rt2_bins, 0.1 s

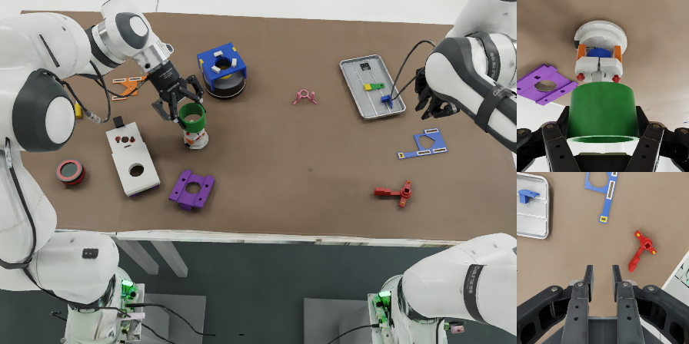R 385 -385 246, 1 0 -100, -91 -41 -1, 24. L 434 187 103, -49 -53 -69, 75 -66 -3, 70. Camera -181 9 1031, 44 0 -90, 3 -100 2

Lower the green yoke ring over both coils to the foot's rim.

0 128 128 128 128 128 128 185 128 128 126 128 128 128 170
